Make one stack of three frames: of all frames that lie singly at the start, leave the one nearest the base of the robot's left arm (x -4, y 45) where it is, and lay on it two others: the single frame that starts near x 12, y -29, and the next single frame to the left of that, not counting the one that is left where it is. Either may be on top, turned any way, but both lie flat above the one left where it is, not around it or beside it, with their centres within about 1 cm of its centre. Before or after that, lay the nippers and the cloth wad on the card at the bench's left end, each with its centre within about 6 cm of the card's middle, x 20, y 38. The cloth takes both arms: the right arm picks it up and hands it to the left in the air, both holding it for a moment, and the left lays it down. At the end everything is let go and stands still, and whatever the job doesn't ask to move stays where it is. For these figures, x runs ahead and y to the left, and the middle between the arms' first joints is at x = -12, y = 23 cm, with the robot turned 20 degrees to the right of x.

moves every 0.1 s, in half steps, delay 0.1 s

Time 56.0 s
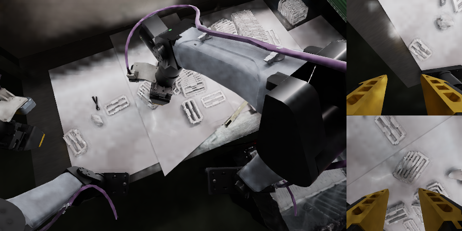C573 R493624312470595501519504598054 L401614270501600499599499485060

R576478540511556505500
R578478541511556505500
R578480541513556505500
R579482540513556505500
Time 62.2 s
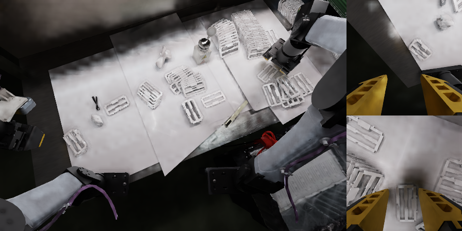C573 R602637346526593525568501427054 L401614270501600499599499485060

R491532482494494504500
R490528479492494503500
R490524479492494503500
R490522479492494503500
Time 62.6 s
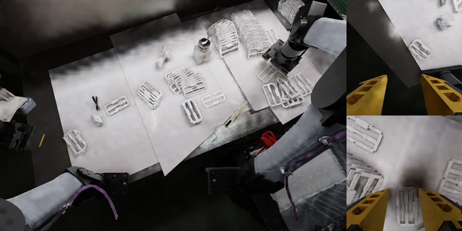C573 R602638346526593526568501427054 L401614270501600499599499485060

R490522479492494503500
R488522478492494503500
R491520482494496504500
R493512487495498502500
R496506496
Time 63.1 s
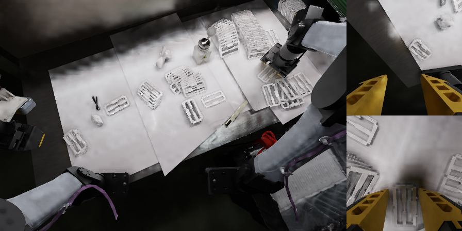C573 R601641344525594523569500428054 L401614270501600499599499485060

R496502498
R496502498
R496504498
R496502498
R496502498
R496502498
R496502498
R496502498
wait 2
R499500497499500502495
R499500497499500502495
R499500497499500502491
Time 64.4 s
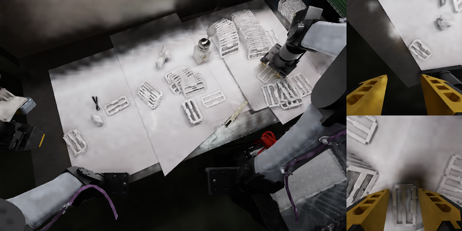C573 R601641344525594523569499428050 L401614270501600499599499485060

R498500499499500502491
R498500499499500502491
R498500499500500500491
R498500499500498500495
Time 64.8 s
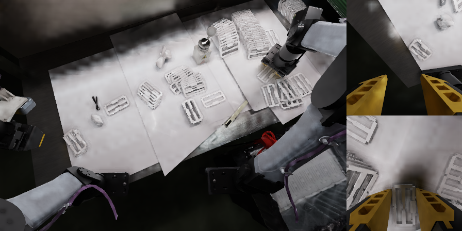C573 R601641344525594523569500428043 L401614270501600499599499485060

R498500499500498500495
R498486499500500500495
R496470503500500500506
R497442505
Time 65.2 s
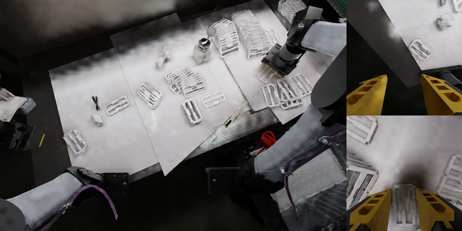C573 R601641344525594523569499428043 L401614270501600499599499485060

R498412508
R496388512505490498500
R495372515510480498500
R471374508513468497500
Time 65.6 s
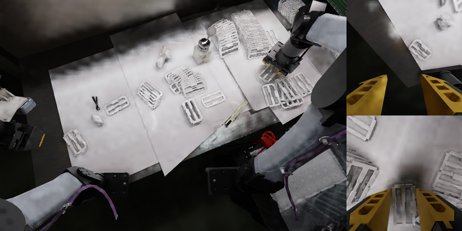C573 R600636342521596518571497430043 L401614270501600499599499485060

R452380503515458496500
R430402496513452496500
R413428490513448497500
R408454483508448497500
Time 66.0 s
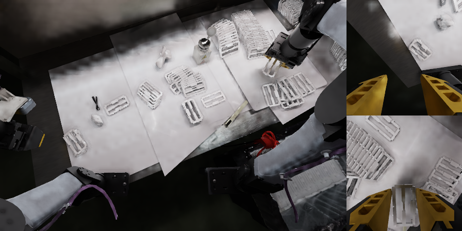C573 R591624341517595525584499445043 L401614270501600499599499485060

R411464482508448497500
R415462486512448499500
R417458492514448498500
R417454496519450498500
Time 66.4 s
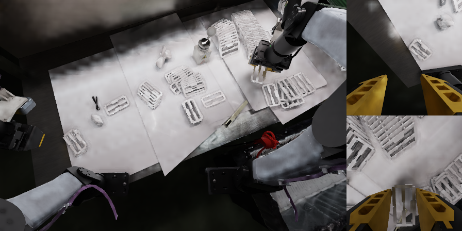C573 R577625335509597523595498468043 L401614270501600499599499485060

R413456499519450498500
R413458499521450499500
R414458502521450499500
R416458502521450502500
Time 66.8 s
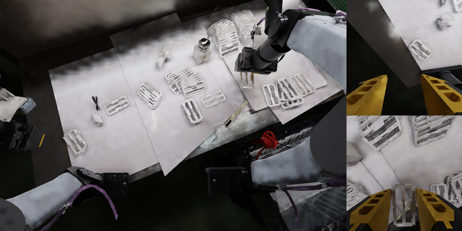C573 R563625331502597524600499493043 L401614270501600499599499485060

R415458504521450502500
R414458502521450502500
R411460500521450504500
R409460499521450504500
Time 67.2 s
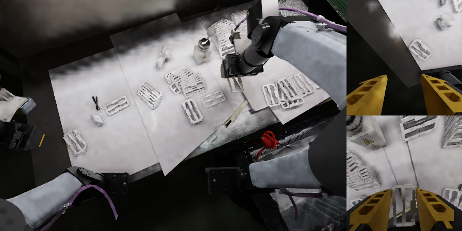C573 R550624328495597524598500518043 L401614270501600499599499485060

R410462497520450505500
R411462495520450505500
R411462495520452505500
R409462494519452507500
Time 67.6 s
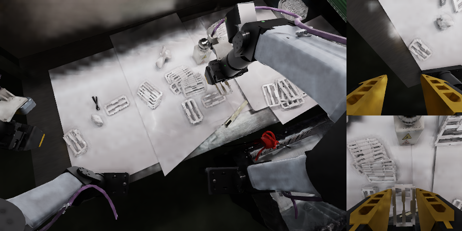C573 R536624324489597523591501542043 L401614270501600499599499485060

R407462493517452506500
R407464493516450508500
R407464493516450508500
R407464493515450510500
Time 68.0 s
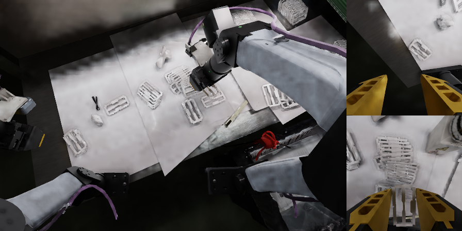C573 R523624320482596520578501563043 L401614270501600499599499485060

R403464496513452509500
R402464500513452509500
R400466499511450510500
R402470495509450509500
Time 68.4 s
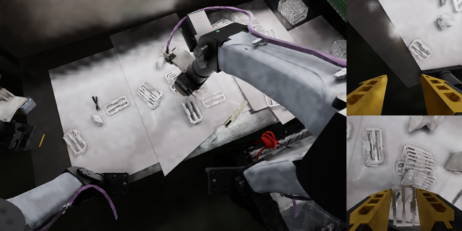C573 R509623317477596516560501580043 L401614270501600499599499485060

R402472491509450509500
R399474492509450509500
R399476492506450510500
R400480494506450510500
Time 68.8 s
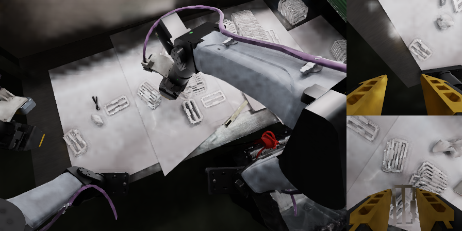C573 R496623314473596510539501592043 L401614270501600499599499485060

R402484495506450510500
R400488494506450510500
R399492496504450509500
R400494499504450511500
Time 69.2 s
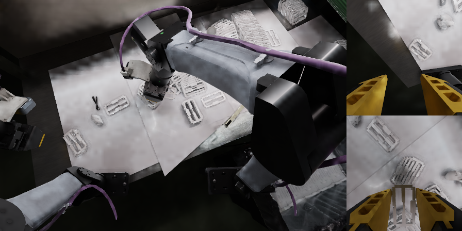C573 R482626312471596503515501599043 L401614270501600499599499485060

R401496497504448511500
R404500494504448511500
R404500490502448510500
R406502482503448508500
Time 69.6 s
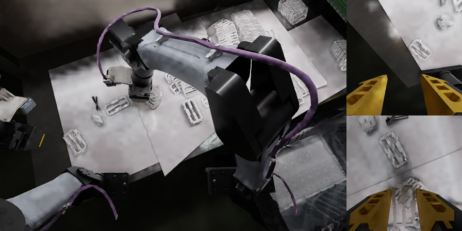C573 R468630312470595496491501600043 L401614270501600499599499485060

R411502477501450507500
R435494478501462507500
R446494479500466509500
R454492481498470508500
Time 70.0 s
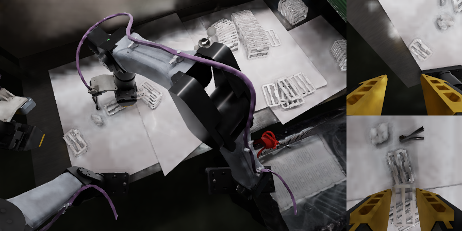C573 R458633309471595490471501596043 L401614270501600499599499485060

R450492484500472509500
R451494482500474509500
R464490482499480506500
R468486484499482506500
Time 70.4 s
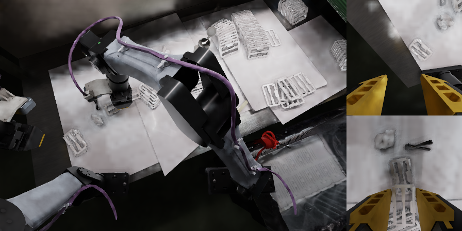C573 R453635307472595487460501592043 L401614270501600499599499485060

R471486487498486508500
R470486489498486508500
R469488486498486508500
R469490486498484508500
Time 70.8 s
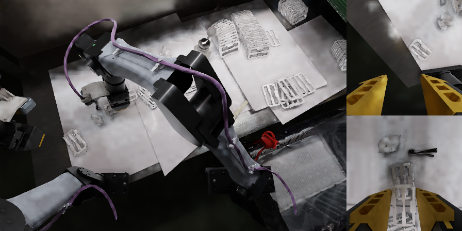C573 R450636306473595485456501590043 L401614270501600499599499485060

R470490485499484506500
R473486486499488506500
R479484489499490506500
R482482491498494508500
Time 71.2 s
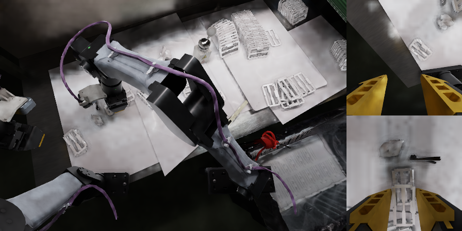C573 R449637305474595484451502587043 L401614270501600499599499485060

R482482495498496508500
R484482496498496508500
R483482498498496508500
R486484497499496506500
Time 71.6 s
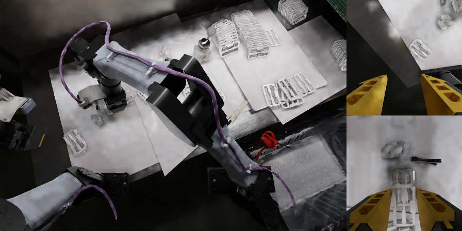C573 R448636305473595483450501587043 L401614270501600499599499485060

R490490497
R496498496
R500502496
hold
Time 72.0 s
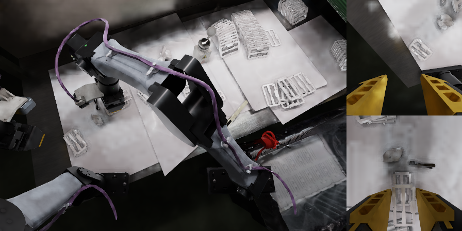C573 R446635304471594483449500586043 L401614270501600499599499485060

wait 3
R490504493
R482508487
R477510484500502500500
R479514487
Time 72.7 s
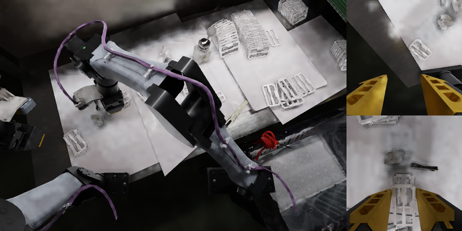C573 R445636302472594481447501585043 L401614270501600499599499485060

R486514497502506501500
R488514505504508502500
R489518508503510504500
R490522506502508501500
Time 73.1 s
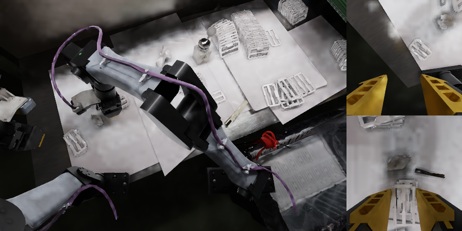C573 R443637301472594481448501585043 L401614270501600499599499485060

R492528503502508501500
R496526500501506498500
R496522503500506500500
R498518504501506498500
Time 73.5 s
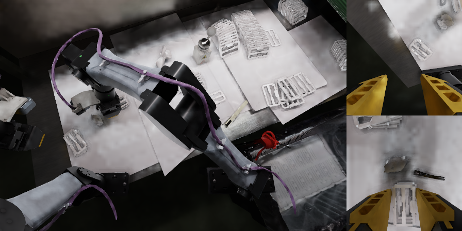C573 R443638300472594481448501585043 L401614270501600499599499485060

R500516504502506501500
R500514504502506501500
R500512504502506501500
R499504506
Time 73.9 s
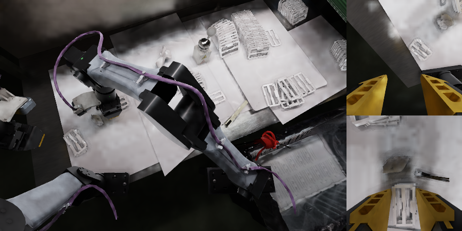C573 R443641300472594481449502586043 L401614270501600499599499485060

R497498505
R500498504
R503498504
R504496502
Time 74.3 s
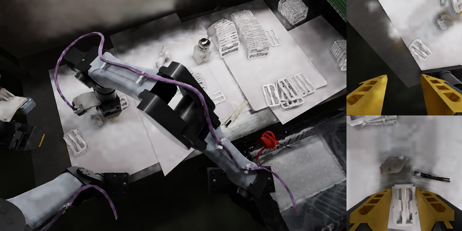C573 R442641300471594482450501587043 L401614270501600499599499485060

R504496502
R504496502
R504496502
R504496502
R504496502
R504498502
R504496502
R504498504
R507498508
R505498507
R504498506
R502498505
R502498505
R502498505
R504498506
R502498505
R502498505
R502498505
R503498504
R503498504
R501498503
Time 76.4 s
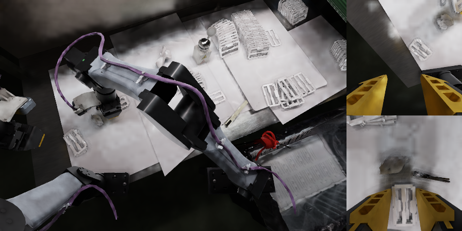C573 R442641301471594482450501586043 L401614270501600499599499485060

R501498503
hold
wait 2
R500498500500502500520
R500498500500500500520
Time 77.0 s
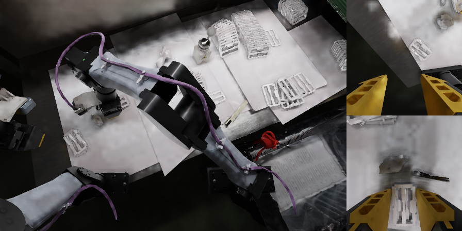C573 R442641301471594483450500586050 L401614270501600499599499485060

R500498500500500500513
R496496494
R496496491
R494496490
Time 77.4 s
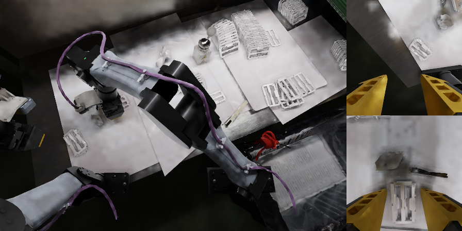C573 R443641302471594484450500587062 L401614270501600499599499485060

R496482491
R496466491
R494438495
R488410496
R487402500
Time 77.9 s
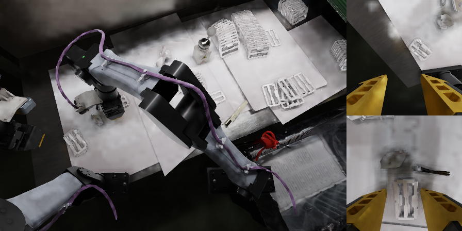C573 R444637302473595483450501587062 L401614270501600499599499485060

R494410495
R500438491
R501460489
R500474491
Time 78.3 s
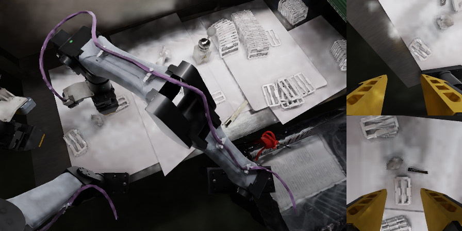C573 R443628302472595483450501587062 L401614270501600499599499485060

R496478494
R491476495
R489476499
R489480499
